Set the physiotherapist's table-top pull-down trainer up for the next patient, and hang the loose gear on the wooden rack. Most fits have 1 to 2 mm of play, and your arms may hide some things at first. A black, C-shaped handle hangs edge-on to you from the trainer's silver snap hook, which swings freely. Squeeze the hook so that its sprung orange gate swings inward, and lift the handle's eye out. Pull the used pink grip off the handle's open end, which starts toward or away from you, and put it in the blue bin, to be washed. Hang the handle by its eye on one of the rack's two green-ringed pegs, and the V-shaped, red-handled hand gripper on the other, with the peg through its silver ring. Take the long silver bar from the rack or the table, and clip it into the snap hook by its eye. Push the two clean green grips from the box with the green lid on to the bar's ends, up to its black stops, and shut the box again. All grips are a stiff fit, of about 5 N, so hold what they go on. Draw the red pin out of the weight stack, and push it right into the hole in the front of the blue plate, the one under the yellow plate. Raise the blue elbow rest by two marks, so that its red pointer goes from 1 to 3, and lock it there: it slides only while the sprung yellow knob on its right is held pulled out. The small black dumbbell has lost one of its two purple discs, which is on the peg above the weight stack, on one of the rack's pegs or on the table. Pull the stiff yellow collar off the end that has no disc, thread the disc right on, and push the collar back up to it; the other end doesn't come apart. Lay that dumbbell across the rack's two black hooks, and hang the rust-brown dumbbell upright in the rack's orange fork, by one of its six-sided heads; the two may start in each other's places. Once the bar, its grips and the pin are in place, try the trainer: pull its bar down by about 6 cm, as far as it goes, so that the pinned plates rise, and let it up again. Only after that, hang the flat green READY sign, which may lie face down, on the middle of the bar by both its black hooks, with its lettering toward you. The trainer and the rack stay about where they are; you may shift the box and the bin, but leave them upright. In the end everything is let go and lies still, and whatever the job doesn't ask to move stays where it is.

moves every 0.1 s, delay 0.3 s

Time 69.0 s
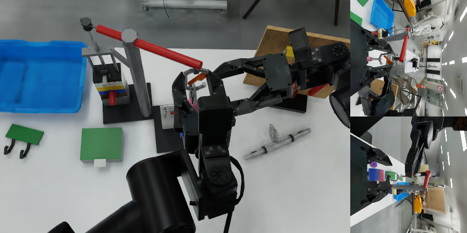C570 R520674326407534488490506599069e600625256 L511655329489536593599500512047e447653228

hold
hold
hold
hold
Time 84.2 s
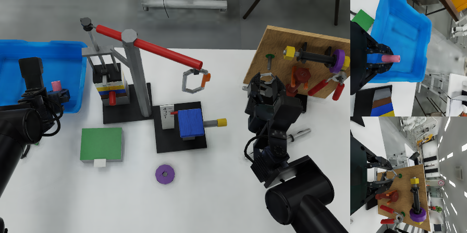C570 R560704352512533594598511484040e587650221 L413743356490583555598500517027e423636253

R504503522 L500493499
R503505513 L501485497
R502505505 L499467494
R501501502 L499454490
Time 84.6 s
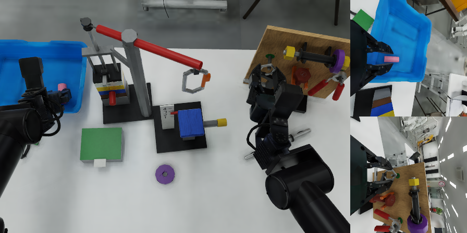C570 R561705360511533594598511485040e584649226 L413742356490583555598500517035e422635252

R500498502 L498452491
R501499502 L499459490501502501500
L505479485502507505487
L509494480504512508487
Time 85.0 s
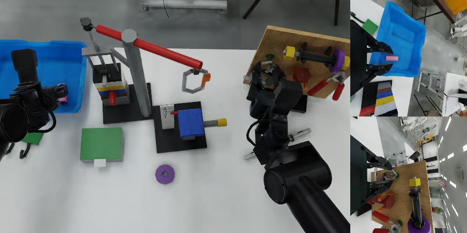C570 R562707362511534594598511485040e582649229 L414728353490583555598500518035e411635244

L519509465504520514490
L523514455505525519500
L530518444506529523500
Re505498503 L532519438507531526500
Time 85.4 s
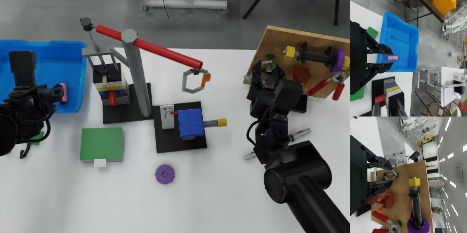C570 R562707362511533594598511485040e582649229 L417720347490578562599512501024e401633233

Re505498503 L533522434507530528500
L532522435507529530500e497501473
L533523437507527531500
L533524439508525531500
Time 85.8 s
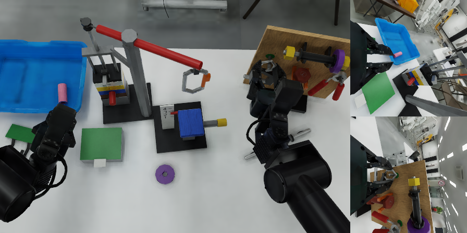C570 R562707363511533594598511485040e582649230 L428724326492564576580550467023e395632221

L534526448507521528500
L531527456506517526500
L527522470505513521500
L524520477504510517500
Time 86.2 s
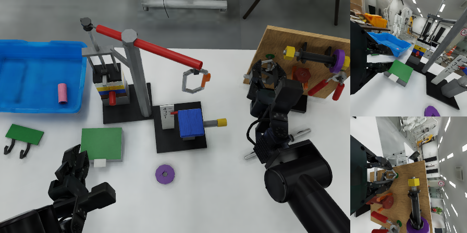C570 R562707363511533594598511485040e583649230 L438731306495550586539580456023e397635215

L515512488503506512500
L511508493501504507500
L504502499501502503500
hold
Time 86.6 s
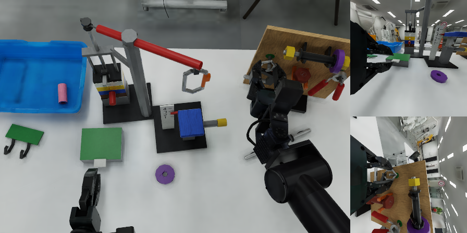C570 R562707362511533594598511485040e583649230 L447739294497542591507591459023e406642213

hold
hold
hold
R500500500500500500514 L500502508
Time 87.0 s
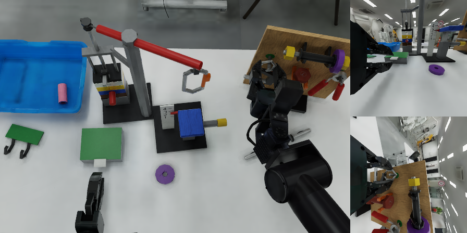C570 R562707362511533594598511485040e583649230 L449740293498541591502591459023e409644213

R500500500500500500510 L499504515
R500500500500500500507 L498507523
L498510527
R499498492500500500510 L499503522498499500500
R498495485500500500510 L500495514496499500500
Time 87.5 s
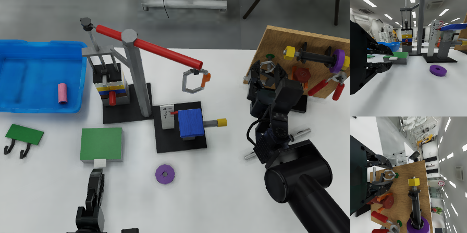C570 R562707362511533594598511485048e583649229 L448742297498541591502591459023e410645215

R498496473498499502508 L500479511490500499500
R500497466497499504500 L497468510483500499500
R508505465493500511476 L497454523480501498500
R515513468488501517476 L498450532477501498500
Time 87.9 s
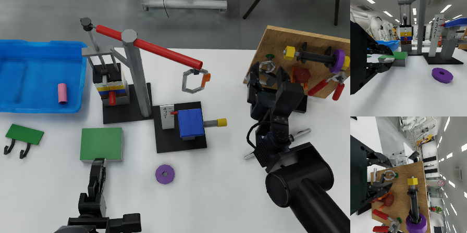C570 R561704359511533594598512484056e586649226 L449743303497547588502588453023e410644220

R524518465482504522481 L497451547477501499500
R527522461479505527493 L497457555478500499500
R530526461477507527500 L495467559482500499500e504475546
R532530463475509525500 L495477559485500499500
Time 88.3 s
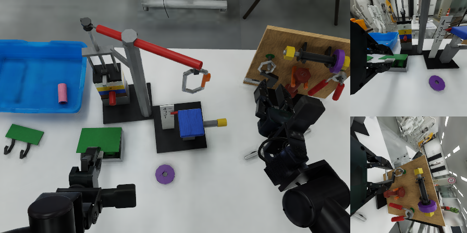C570 R565709344502551586592533478036e597646215 L448728310498579562502562421023e398630233

R531531468474512524500 L496489547489500499500
R533534471473513522500 L498493539492500500500
R530533478475513518500 L498499523494500500500
R528530485477513514500 L500499518496500500500
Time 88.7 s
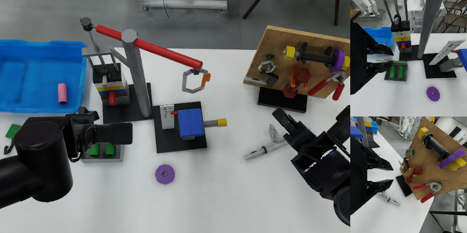C570 R574722328485576564568555451034e606641211 L447720330499592540503540408023e400621249

R520524491481511511500 L499501507
R515520495485509509500 L501499504
R509512499491506506500
R505508500494503503500
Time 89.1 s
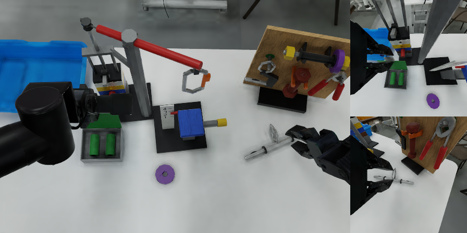C570 R584735318474589538544546423034e607640217 L447720337499594533503533406023e404619256

R500504500497501501500
R498501501e495503501
R497500500
R498500500
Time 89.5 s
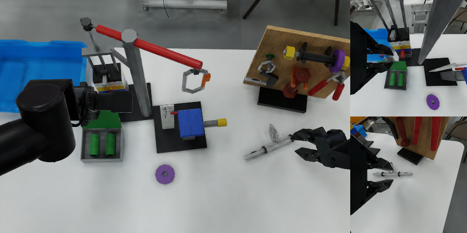C570 R588739317472591531537540416034e605640223 L447720337499594533502533406023e405619256

hold
hold
R497508503500500500494 L500491496
R494516507500500500494 L500483493
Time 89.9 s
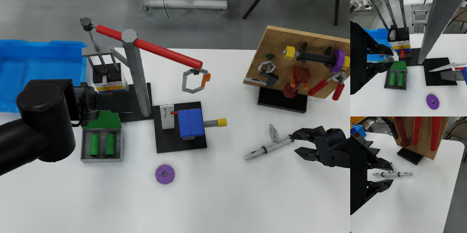C570 R587739317472591531537540416034e603641224 L447720337499594533502533406023e404619256

R490522511 L499478490500496499500
R489524513 L499477487501493497500
R490519511 L497490480501484492511
R492512509 L491505473500474489511
R496505506500499500477 L484525467498463484509
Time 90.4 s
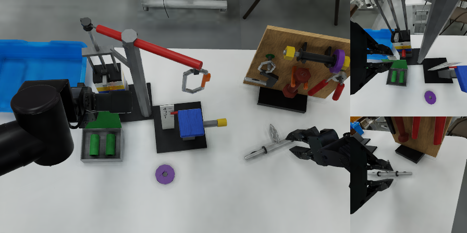C570 R586747319472591531537540416029e600641229 L447714333499595533506533406023e402618254

R498501503500499500477 L482537466497456480500
R499500501500500500484 L486546466495451479500
R499500500500500500491 L495547469494450478500
R499500500500500500491 L511540474494454479500
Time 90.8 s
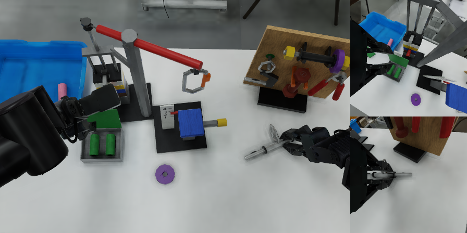C570 R584751322472591531538540416015e596641236 L443718324504594534558525422034e402629241

R499500500500500500491 L518533478494457481500
L526522486495466484500
L525516488495473487500
L519508494497482491500
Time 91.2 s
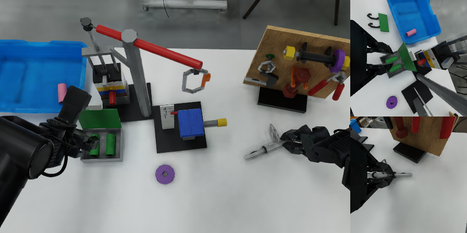C570 R583751322472591531538540416015e596641236 L443731317508594532595503468034e415645227

L513505495498489495500
L504502497499495498500e500500498
L502502497e492498500
L493503497
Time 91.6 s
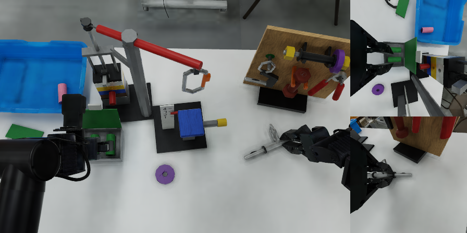C570 R583751322472591531538540416015e596641236 L452737313512594530599487503034e432653221

L497501498
L498501498
L498501499
L498500499
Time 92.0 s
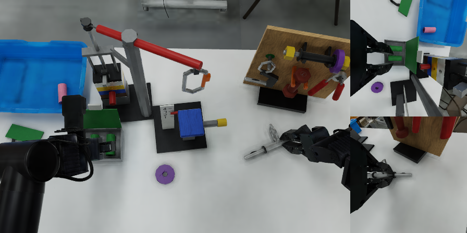C570 R583751322472591531538540416015e596641236 L452737313513594530599485504034e432653221

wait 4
L501509503
L502518505
L503525508500501500500
L504527510e495495518
L503521508e495495516
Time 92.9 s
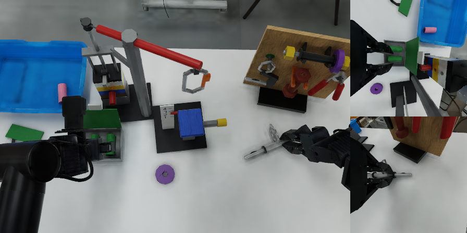C570 R583751322472591531538540416015e596641236 L452741313513595530599485504034e432653222

L500515506
L501507505500501501479
L501502503500501501479
L501500502500500500483
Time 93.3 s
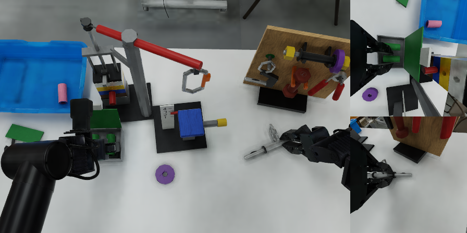C570 R583751322472591531538540416015e596641236 L453749316513595530599485503034e431652226

L501500501500500500486
L501500501500500500486
L501500501500500500486
R500492500 L501491501
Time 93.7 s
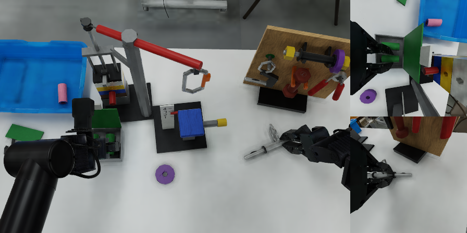C570 R583751322472591531538540416015e597641236 L453750316512595530599486503027e431651228

R500483500 L501482500
R501470499501498500490 L502468501501502498490
R500462497502497499490 L501463496501503497490
R492466492507488496490 L501462487501511491490
R484474486510479495490 L504465476501518486490e447482488
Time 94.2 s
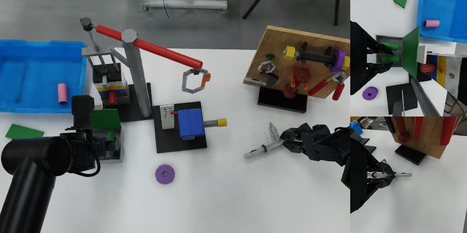C570 R582745322471591530538540417015e599641231 L455743316514595529599485501026e428651226

R474473477514470491490 L500462466500524484490e431468490
R467467474518464488490 L502457458500529481490
R457464469520459486490 L500457460501529481490
R455464469521457484490 L500461462501527483490
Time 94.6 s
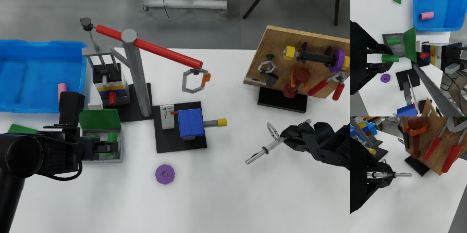C570 R576731319470588536562546437015e607638221 L460727307541588523591464479026e414644223

R450465471522457483490 L500469469500522487490
R449466473523457482490e515484496 L501474476500518489490
R446467476523458481490e509489503 L502483485500512493490
R446469479524459481490 L500490491501507496490
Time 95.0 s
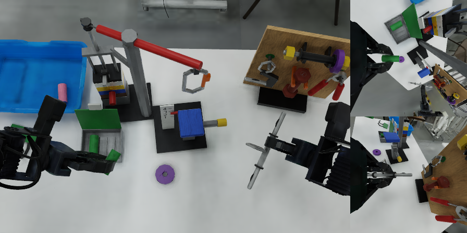C570 R558716310468584544593537499015e617631214 L462710292568573502563442449026e394630223

R443471485525460480490 L501494496501503498490
R443474488525461479490 L499499498
R440476493525462479490
R440478496526463478490
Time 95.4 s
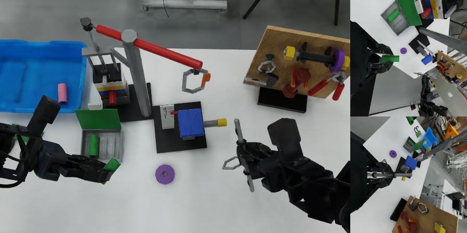C570 R540705303465578551584503554015e619628216 L462705288574567494552438442026e390625224

R438483501527463476490
R438486505527463475490
R440492512528465474490
R444496518529467473490
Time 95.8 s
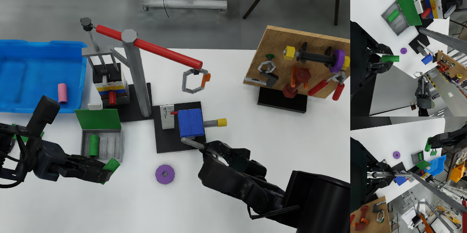C570 R518698301462572558538455581015e613629231 L462705288573568494552438441026e390625224

R451501519526471475490
R457502522523475478490e445477548
R468504521519481482490e455482532
R475505518515485485490
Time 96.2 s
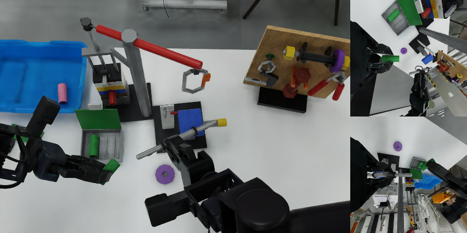C570 R493697306458563565472423558015e593625259 L462705288573568494552438441026e390625223

R484504513510490490490
R489500510507494494490
R497501505503497497490
R499499503e500501499
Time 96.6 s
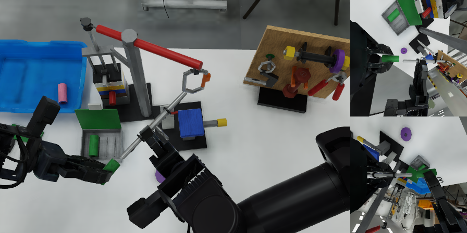C570 R483699312457560567447423535015e579619271 L462705288573568494552438441026e390625223

R501499503
R503500502
R502500502
R502499503
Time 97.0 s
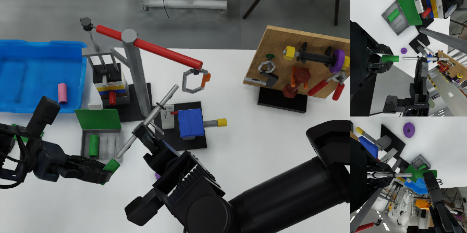C570 R480699314456559568443423529015e575618273 L462705288573568494552438441026e390625223

R501499502
hold
hold
hold
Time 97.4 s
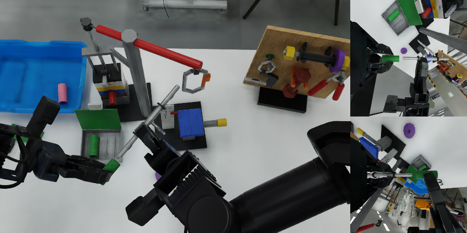C570 R481699314456559568443424529015e576618272 L462705288573568494552438441026e390625223

hold
L499500501
L498501502499500500490
L499500503
L502499505
L506499506
L507499508
L508498509
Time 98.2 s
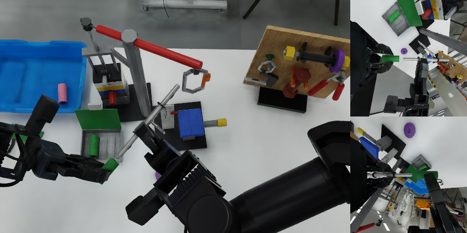C570 R481699314456559568443423529015e576618272 L462705288573568493552438442026e390625224

L508497510
L510497513
L511497515
L514496518
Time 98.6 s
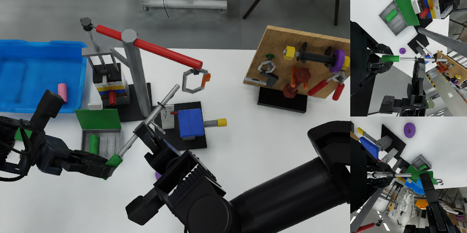C570 R481699314456559568443423529015e576618272 L464704291573568493552437442026e392627227

L516495520
L517494521
R497500497 L518493522
R495500495 L516494519
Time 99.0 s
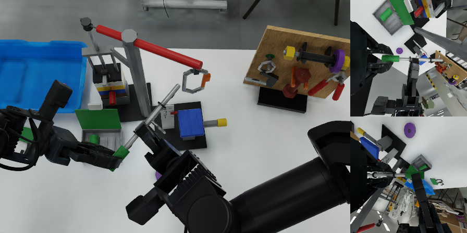C570 R482699315457559568443424529015e576618272 L468703296573568493552437443026e396629232

R491500491 L514493517
R488500487499497502490 L511493513
R486500485498497502490 L508493510503500498490
R484501483498496502490 L507493508502500498490
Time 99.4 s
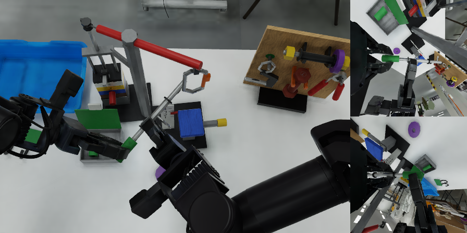C570 R485699318460558571442424530015e576618272 L472703301572569492553437444026e400630237

R484501483498496502490 L507494508502500498490
R484501483498495502490 L507494508503500498490
R484501483498495502490 L507494508503501498490
R484501483498495502490 L506494508503501498490
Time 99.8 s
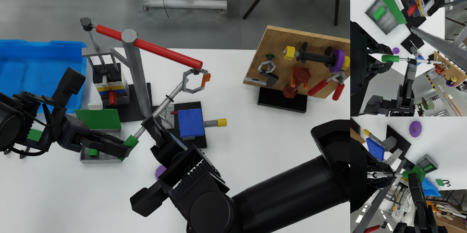C570 R486699319461558571443424530015e577618272 L473703302572568491553437444026e401630238

R484501483498495502490 L506494508503500498490
R484501483498495502490 L506494508
R484501483498495502490 L506494507
R484501483498496502490 L506494508
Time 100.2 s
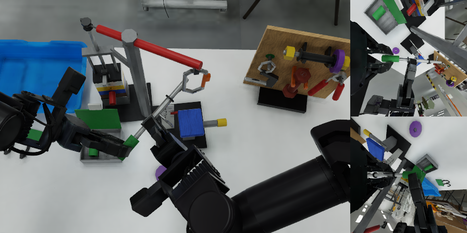C570 R486699319461558571443424530015e576618272 L473703302573568491553436444026e401630238

R484501483498496502490 L506494507
R485501483498496502490 L506494507
R485501484498495502490 L506494507
R485501484498495502490 L506494507
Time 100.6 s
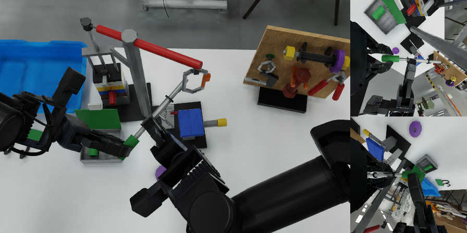C570 R485699319461558571443424530015e576618272 L473703302573568492553437444026e401631238

R485501484498496502490 L506494507
R488500486498497502490 L505494507
R495500494 L503497504
R497500497 L502498503
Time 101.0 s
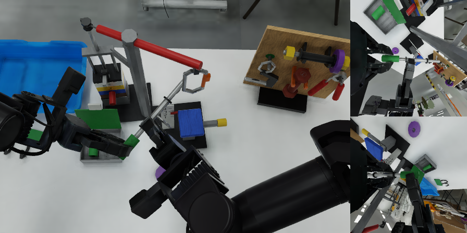C570 R484699317459558570443424529015e576618272 L474702303573568492552437443026e401631238

R499500498
R499500498
R499500499
hold
